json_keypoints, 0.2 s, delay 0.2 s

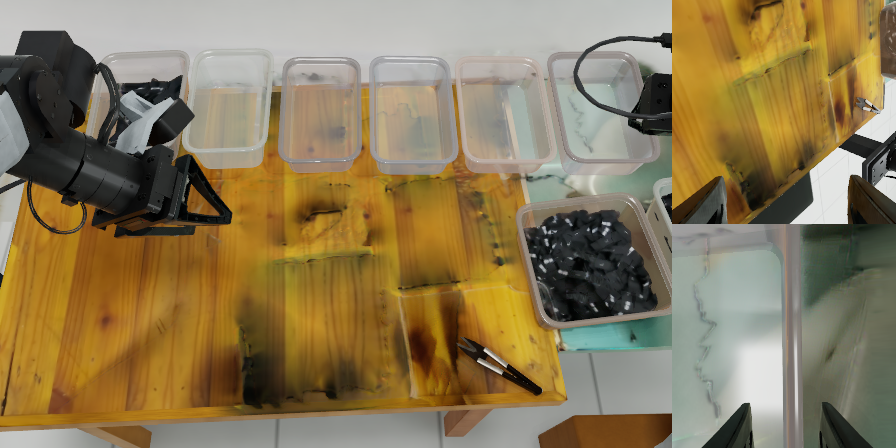R 493 -388 57, 44 9 -89, -2 -99 -11, 33. L 297 156 151, 1 -65 -76, -15 -76 64, 59. Camera 0 4 707, 46 2 -89, 1 -100 -2
{"right": {"points": [439.8, -399.3, 163.9, 493.5, -361.7, 59.9, 492.4, -414.7, 53.8]}, "left": {"points": [295.2, 233.3, 242.1, 290.9, 125.8, 175.8, 302.6, 185.6, 125.3]}}

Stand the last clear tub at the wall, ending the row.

{"right": {"points": [413.6, -402.8, 245.7, 467.0, -363.7, 141.8, 465.7, -419.7, 135.3]}, "left": {"points": [295.1, 233.2, 241.9, 290.7, 125.4, 176.0, 302.4, 185.5, 125.1]}}
